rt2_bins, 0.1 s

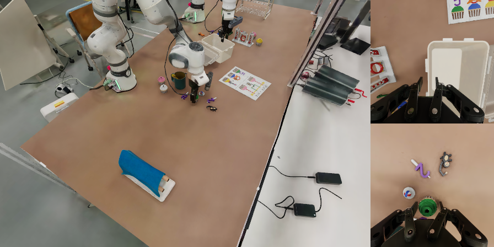R 487 -434 21, 0 0 -100, 29 -96 0, 66. L 427 144 98, 0 0 -100, -34 -94 0, 40. Camera 861 -1148 858, -32 50 -81, 86 50 -3

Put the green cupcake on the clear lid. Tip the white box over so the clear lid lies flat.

0 128 128 128 128 128 128 102 128 128 128 128 128 128 255
